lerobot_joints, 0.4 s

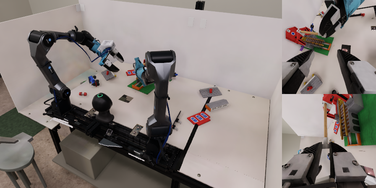R joints 35 93 -39 -18 -34 89, 347 25 294, 65 70 -28, -2 -35 -94, 22. L joints -3 79 -54 -53 56 108, 307 118 318, 33 -67 -66, -94 -22 -25, 69. Camera -543 -509 840, 71 40 -57, 49 -87 0
{"right_j1.pos": 35.5, "right_j2.pos": 93.0, "right_j3.pos": -39.2, "right_j4.pos": -17.8, "right_j5.pos": -33.7, "right_j6.pos": 89.5, "right_grip.pos": 23, "left_j1.pos": -3.1, "left_j2.pos": 78.6, "left_j3.pos": -54.0, "left_j4.pos": -53.0, "left_j5.pos": 56.1, "left_j6.pos": 108.1, "left_grip.pos": 73}

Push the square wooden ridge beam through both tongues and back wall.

{"right_j1.pos": 34.7, "right_j2.pos": 94.2, "right_j3.pos": -40.7, "right_j4.pos": -19.3, "right_j5.pos": -33.3, "right_j6.pos": 90.6, "right_grip.pos": 0, "left_j1.pos": -3.1, "left_j2.pos": 78.6, "left_j3.pos": -54.0, "left_j4.pos": -53.0, "left_j5.pos": 56.1, "left_j6.pos": 108.1, "left_grip.pos": 74}
